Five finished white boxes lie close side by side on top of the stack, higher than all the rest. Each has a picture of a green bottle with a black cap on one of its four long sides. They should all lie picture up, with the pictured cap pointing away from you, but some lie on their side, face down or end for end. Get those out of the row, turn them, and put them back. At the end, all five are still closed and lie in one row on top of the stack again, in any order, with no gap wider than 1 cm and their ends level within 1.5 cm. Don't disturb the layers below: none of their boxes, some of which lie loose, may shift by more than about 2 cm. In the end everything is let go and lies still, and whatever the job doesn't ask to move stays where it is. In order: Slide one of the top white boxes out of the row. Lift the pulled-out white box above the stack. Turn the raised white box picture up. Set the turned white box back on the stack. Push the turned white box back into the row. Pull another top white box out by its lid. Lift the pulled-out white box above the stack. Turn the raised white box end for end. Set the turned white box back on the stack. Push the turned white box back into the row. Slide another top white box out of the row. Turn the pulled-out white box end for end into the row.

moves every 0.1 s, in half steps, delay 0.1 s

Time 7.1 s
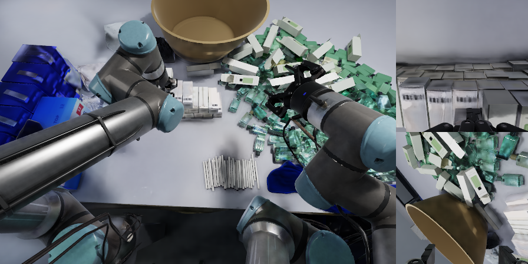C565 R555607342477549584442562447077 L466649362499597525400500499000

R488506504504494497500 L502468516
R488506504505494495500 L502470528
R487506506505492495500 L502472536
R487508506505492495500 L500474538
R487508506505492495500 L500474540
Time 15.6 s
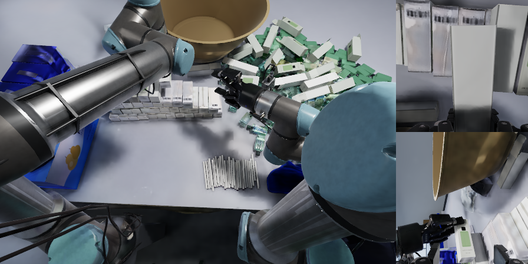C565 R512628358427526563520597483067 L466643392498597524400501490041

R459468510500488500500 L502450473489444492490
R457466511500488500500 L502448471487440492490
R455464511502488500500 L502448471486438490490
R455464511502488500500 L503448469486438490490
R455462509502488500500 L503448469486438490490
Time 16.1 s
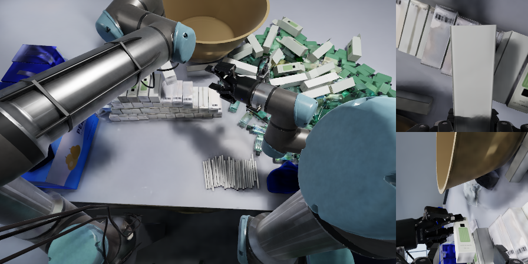C565 R507623360423526559520597484067 L466637388496599516407503462041

R455462509502488500500 L501446469487438492490
R455462509500488500500 L501446469485436492490
R455462509500488500500 L499446470485436492490
R455464511500488500500 L499446470485436492490
R455464511500488500500 L501448469486436490490
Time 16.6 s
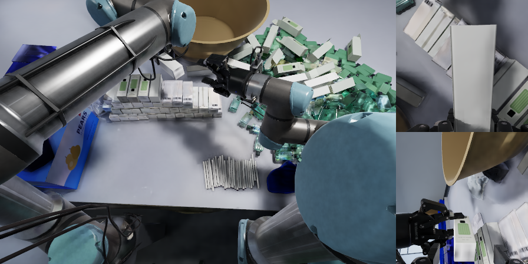C565 R500618361420526554521597485067 L467630384497600507425502434041

R455464511502488500500 L501448469486436490490
R465472507502492500500 L501460478489452494490
R474478504 L500470486493468495490
R484486502 L501480492496482499490
R492492501 L499488496498490498490
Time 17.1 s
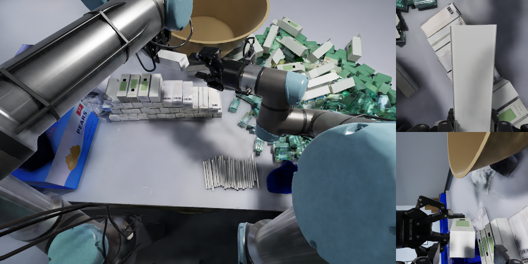C565 R495614363417526550522597486067 L467624380500600500446500416041

R496494501 L500492498
R498496500 L500494498
L500496500
hold
hold
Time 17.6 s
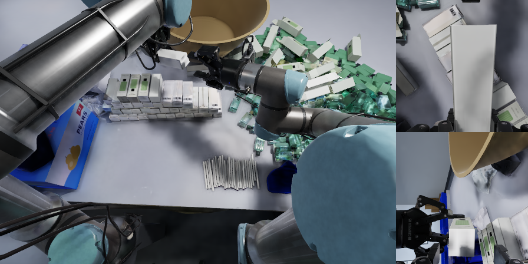C565 R494613363417526550522597487067 L467623379500600499449500414041

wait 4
R493502505
R483502509
R483502511
R480504513
R478504514
R478504514
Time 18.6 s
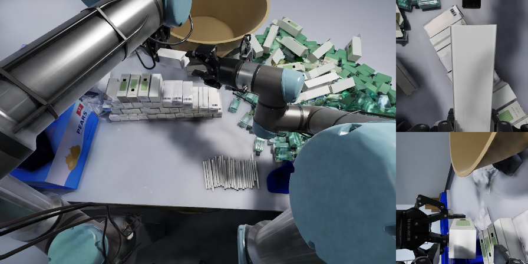C565 R492613364417526550522597487067 L467622380500600500449500414041

R478504514
R480504513
R480506513
R483506511
R483506511
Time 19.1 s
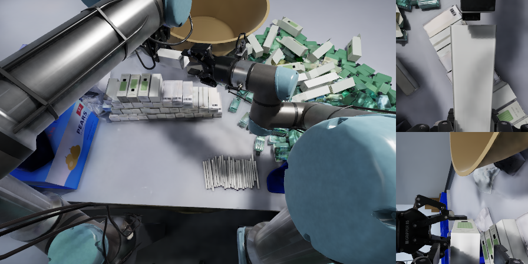C565 R489613366417526550522597487067 L467623380500600500449500414041

R485506508
R485506508
R487506508
R489506508
R489504508
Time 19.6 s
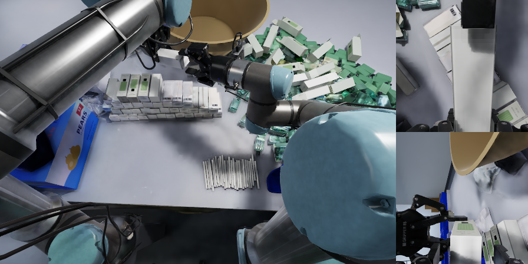C565 R487614367417526550522597487067 L467623380500600500449500414041

R493504505
R493504505
R493504505
R493504505
R493504505
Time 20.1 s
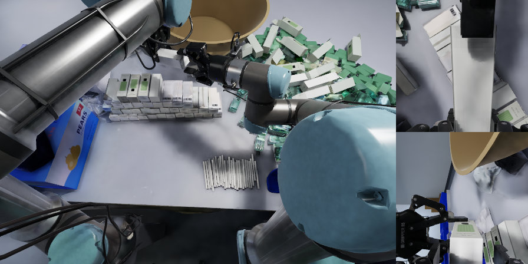C565 R485614368417526550522597487067 L467623379500600500449500414041

R493504505
R493504505
R493504505
R493504505
R493504505
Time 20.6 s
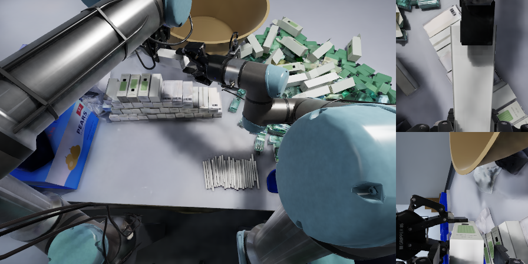C565 R484615369417526550522597487067 L467623379500600500449500414041

R492504503
R494504503
R496504503
R496502503498500498460
R498502502498500498460
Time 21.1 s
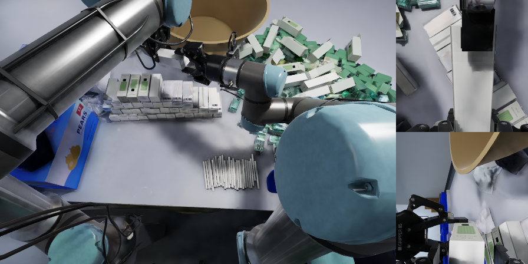C565 R484615369417526550522597487067 L467623379500600500449500414041

R498502500498500498460
hold
R500498500500500500460
R500498500500500500460
R500498500500500500461
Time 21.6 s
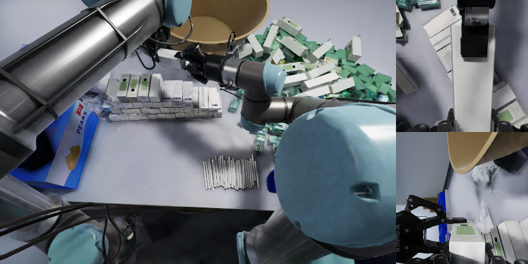C565 R483616369417527549523596486038 L467623379500600500449500414041

R500498500500500500461
R500500500502500500461 L500500500500500500536
L500500500500500500536
L500500500500500500536
L500500500500500500536
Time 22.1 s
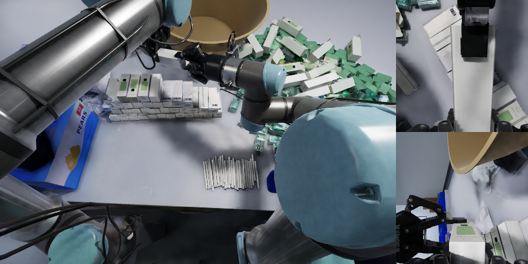C565 R483615369417527550523596486038 L467623379500600500449500414041

R500502500504498499490 L500500500500500500528
R500502500506498497490 L500500500500500500513
R500502500531490481490
R500502500555482465490
R502502500583474449490
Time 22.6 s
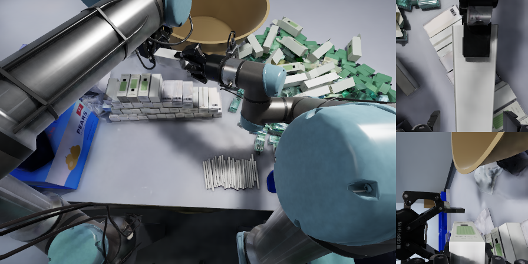C565 R483615369417526550524596490038 L467622380500600500449500414077

R502502500600468438490
R502502500611464432490
R502502500617462429490
R502500500620462427490
R502500502622462427490
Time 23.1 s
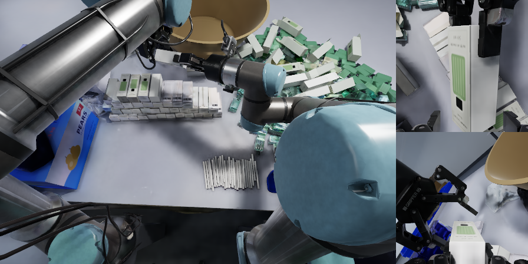C565 R483615369417526549550574544038 L467622380500600500449500414077

R502500502622462427490
R502500502622462427490
R502500502592470443490
R502500502563480462490
R502500502535488478490
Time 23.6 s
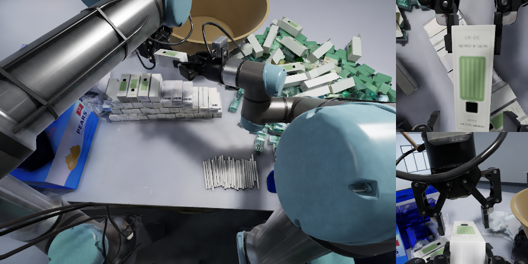C565 R483615369417526549554514583038 L467622380500600500449500414077

R500500502517494489490
R500500502507498495490
hold
hold
hold
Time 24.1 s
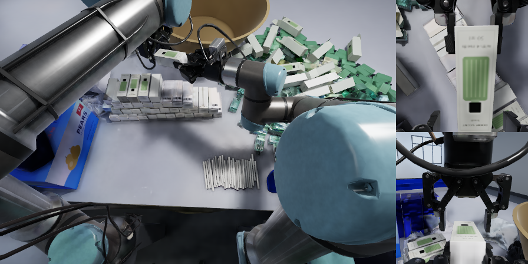C565 R483615369417527549551500586038 L467622380500600500449500414077

hold
hold
hold
L502502498499500496460
L501502496497498492460
L501502496497498492460
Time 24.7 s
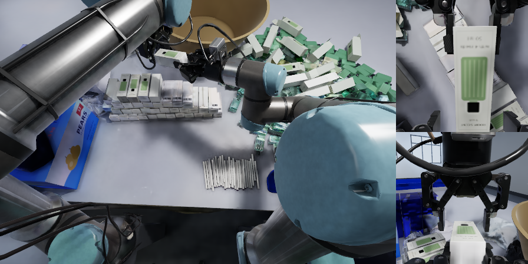C565 R483616369417527550551500586038 L467623379501600500449500414076

L499502496497498494490
L500500498499498496460
L500500498500498498460
L500500500500500500461
L500500500500500500461
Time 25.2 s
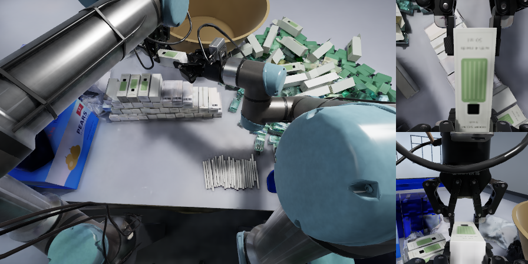C565 R483615369417527549551500586038 L467623379503600498449500414038

R502500500500500500529 L498500500500500500461
R502500500500500500529
R502500500500500500529
R502500500500500500529
R511496494500500500529
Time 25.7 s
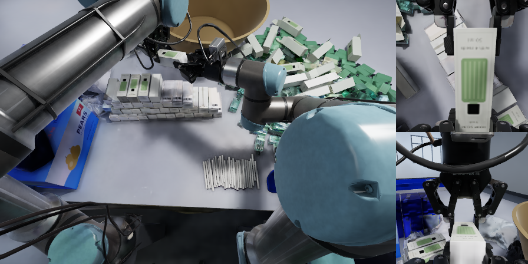C565 R483615369417527549551500586046 L467623379504600498450500414038

R521496489500500500514
R528492484
R533492481
R535490478
R537490478
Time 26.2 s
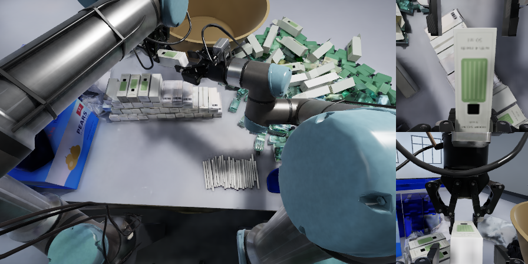C565 R486614368417526549551500586068 L467623379503600498449500414038

R537492478
R539496480496502503500
R538502482483508511500 L501508506505512503490
R536508484471512521500 L500516512507526505490
R534514487460518528500 L500526516511538506490
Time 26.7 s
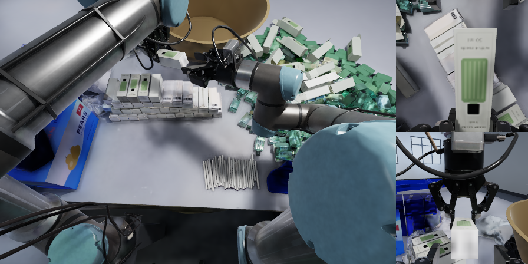C565 R492613364417526550552502585068 L467623379503600499448501414038

R535518489455520533500 L501532520513546508490
R533520489451522536500 L499536522513550508490
R533524491449524538500 L499536522513552508490
R533526491447524538500 L500538524513554508490
R533528491445524539500 L500538524513554508490
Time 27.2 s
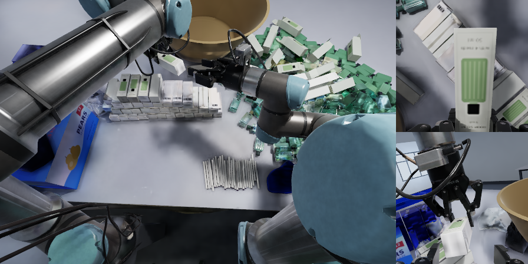C565 R497615362418524553558530576068 L466627382500600505430503429038

R533528491445524539500 L500540524514556510490
R533528491445524539500 L500540524514554510490
R533528493446524541500 L500540524514554510490
R533528493448524540500 L500540524514554510490
R533528493448524540500 L500540524513554508490
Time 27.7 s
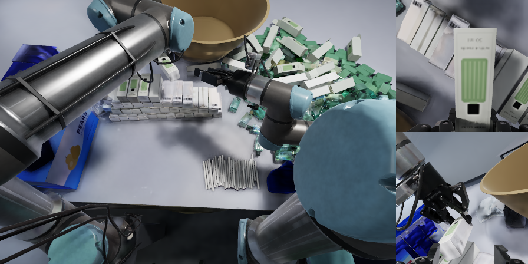C565 R502619361420523556557560556068 L466633386498599513413504451038

R533528491447524538500 L500538524513554508490
R525522494458520529500 L501530518511542506490
R523522494462518528500 L501530518509540507490
R521520495464516526500 L500528516509536507490
R521518495467516523500 L500526514509534507490
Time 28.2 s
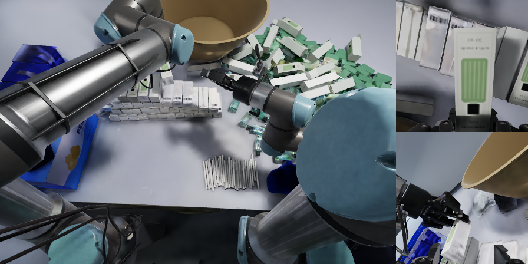C565 R506622360423523559549581533068 L466638389498598520403503475038

R521518495467516523500 L500526514509532505490
R520518497469514523500 L500524514509532505490
R520516497469514521500 L502524514507530505490
R518516497473512520500 L500522512507528505490
R516516498474512518500 L500518510505520503490
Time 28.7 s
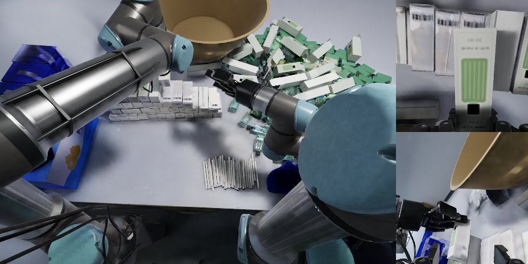C565 R509625359425523561541590517068 L466641391499597524400501490038

R514514498476510518500 L499512506502512502490
R514512498478510516500 L499508504502506502490
R512512498480508513500 L500506502
R512510496482508513500 L500504500
R510510498483508511500
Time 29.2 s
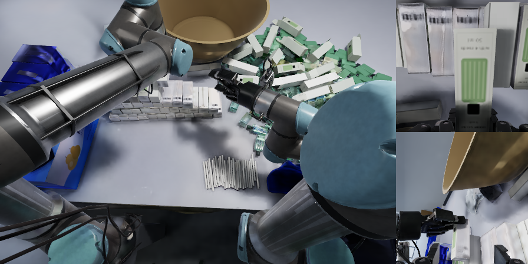C565 R511627359426524563533594502068 L466642392500597526400500499038

R508508499485506510500
R508508499487506508500
R508506499489506508500
R508506499489506508500
R508506499489506508500
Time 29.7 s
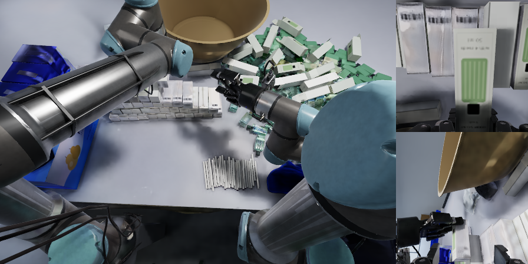C565 R513628358427525563528596494068 L466643392499596526400500499038

R506506499489504508500
R506506499489504508500
R506506499489504508500
R506506499489504508500
R506506499489506508500
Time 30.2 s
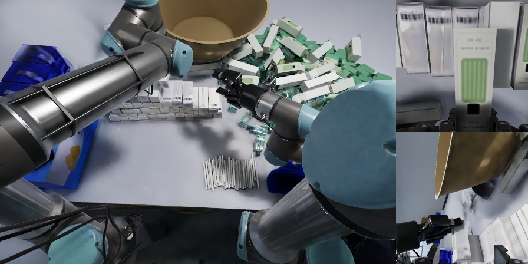C565 R514628358427526564525596489068 L466643392499596526400500499038

R508506499489506508500
R506506499491504507500
R504504499493504505500
R502504500
hold
